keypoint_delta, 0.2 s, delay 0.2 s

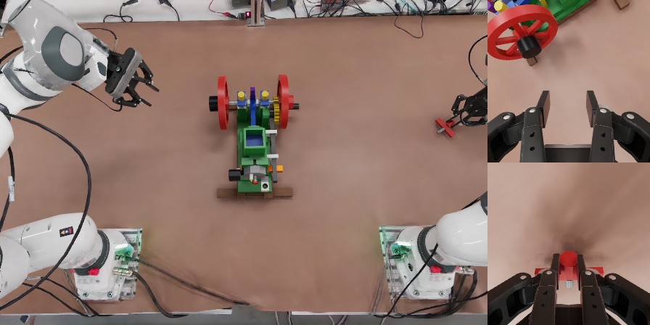R 756 1011 502, -38 90 -22, 51 0 -86, 20. L -295 742 467, 42 91 0, -46 21 -86, 43. Camera 1042, -3 94 33, 100 3 0

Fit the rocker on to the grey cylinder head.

R451421493530502458512498494 L500500500502499504498501496
